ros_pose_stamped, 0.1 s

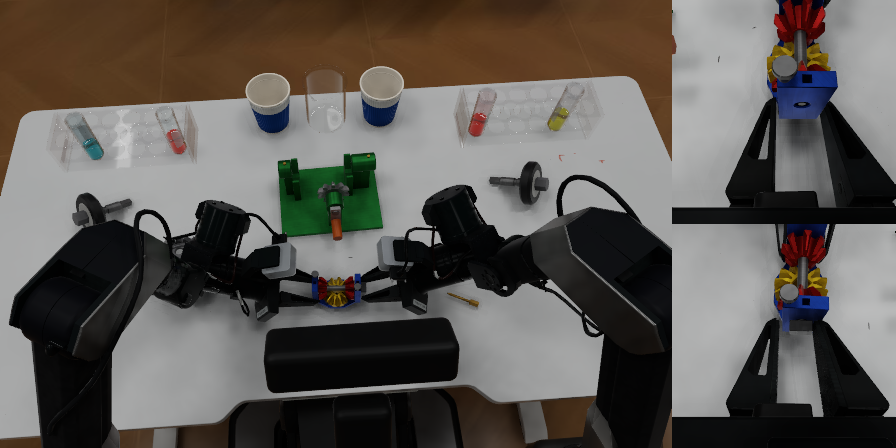R 268 -45 49, 1 82 -57, 100 -1 0, 23. L 277 45 27, -5 -86 -50, -100 6 0, 28. Camera -31 16 819, 47 -2 -88, -7 -100 -1
right_pose: {position: {x: 0.2683, y: -0.0453, z: 0.0491}, orientation: {x: -0.630, y: -0.623, z: -0.331, w: 0.326}}
right_gripper: {position: 0.0232}
left_pose: {position: {x: 0.2768, y: 0.0449, z: 0.0273}, orientation: {x: 0.594, y: -0.632, z: 0.342, w: 0.362}}
left_gripper: {position: 0.0279}

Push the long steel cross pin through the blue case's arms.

right_pose: {position: {x: 0.2887, y: -0.0665, z: 0.0654}, orientation: {x: -0.685, y: -0.581, z: -0.329, w: 0.293}}
right_gripper: {position: 0.0247}
left_pose: {position: {x: 0.2784, y: 0.0469, z: 0.0273}, orientation: {x: 0.597, y: -0.630, z: 0.342, w: 0.360}}
left_gripper: {position: 0.0000}
